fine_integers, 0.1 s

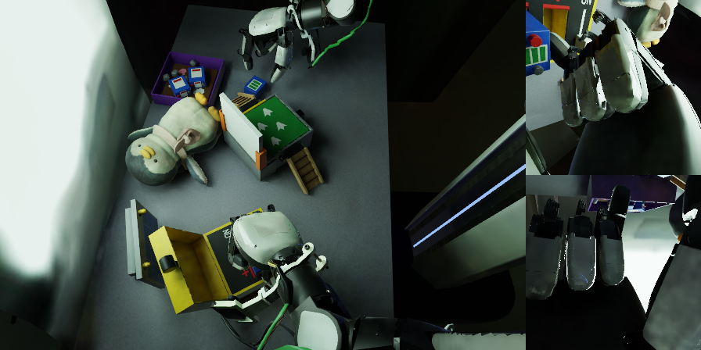R 474 -233 51, 42 66 -62, -84 54 0, 55, tips 40 112 71, 44 32 77, 24 75 5, 38 73 -10, 51 70 -25. L 463 247 81, -22 -14 -96, 44 -90 3, 25, tips 35 -94 74, 37 -43 77, 22 -73 12, 37 -72 -1, 51 -71 -14. Camera 461 380 678, 1 -46 -89, -100 -2 0
47370,-23308,5067,-10961,20117,5377,5513,3978,11223,7064,4436,3224,7679,2415,7501,492,3804,7260,-983,5085,6951,-2520,46347,24668,8104,29537,6748,-3837,2487,3478,-9428,7429,3707,-4342,7674,2196,-7288,1221,3698,-7197,-60,5144,-7058,-1371

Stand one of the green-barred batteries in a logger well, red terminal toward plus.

47382,-23311,5054,-10974,20119,5372,6114,3987,11138,7058,4438,3244,7676,2415,7501,492,3806,7261,-981,5079,6950,-2527,46204,24569,7472,29612,6916,-3954,0,3480,-9429,7427,3706,-4338,7675,2194,-7288,1218,3695,-7197,-64,5144,-7058,-1372
